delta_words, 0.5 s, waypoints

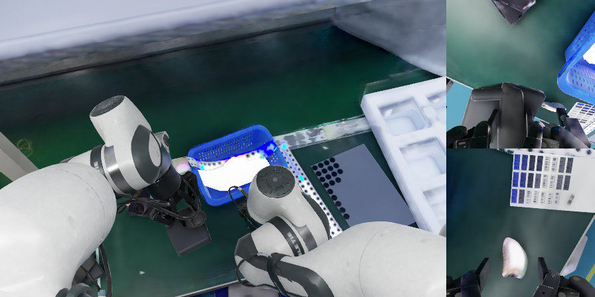R 92 985 264, 0 100 0, 65 0 -76, 63. L -85 884 281, 35 89 -30, 65 0 76, 39. Camera 1045, 0 89 46, 100 0 0

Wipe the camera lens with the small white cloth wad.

R down 14 tipaway 0 open 1 L up 1 near 1 tipaway 0 close 39
